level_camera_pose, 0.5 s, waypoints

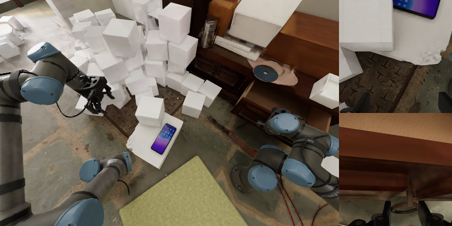R 570 703 259, 48 84 24, 75 -26 -61, 39. L -321 532 329, 26 97 -5, -19 0 -98, 87. Camera 923, -2 88 47, 100 3 0
R643676315548584524575474439039 L420633332526597495481500402087

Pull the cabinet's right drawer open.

R638676309546586522576474440000 L420633332526597495481500402088
